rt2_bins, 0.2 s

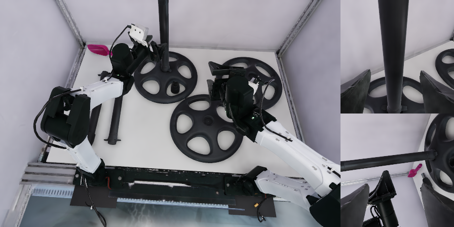R 341 -119 284, 97 10 -23, -22 -9 -97, 75. L 499 96 281, 83 -53 17, -54 -84 0, 71. Camera -107 9 825, 46 2 -89, 6 -100 0

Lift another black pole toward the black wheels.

0 128 128 128 128 128 128 38 113 140 126 130 133 130 49
